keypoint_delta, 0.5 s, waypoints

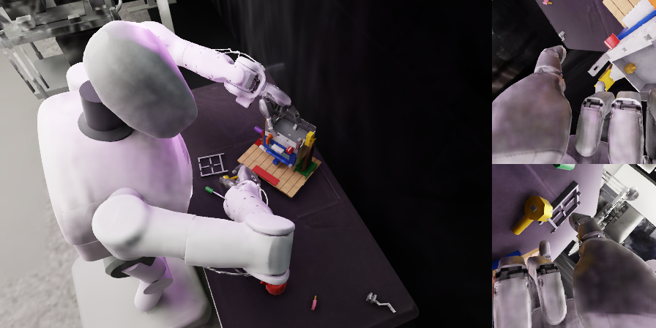R -72 996 623, -56 73 40, -74 -22 -63, 46, tips -56 -66 198, -51 -121 198, -27 -77 96, -7 -80 91, 11 -88 81. L 112 814 691, 15 77 -62, 85 23 48, 67, tips -57 57 196, -57 136 197, -27 77 97, -6 80 92, 12 87 83. Camera 1063, -1 83 56, 100 1 0

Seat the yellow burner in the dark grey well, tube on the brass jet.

R478492516540520491535539479t500500500i500500500m500500500r500500500l500500500 L500500500504501502496499498i500500500l500500500
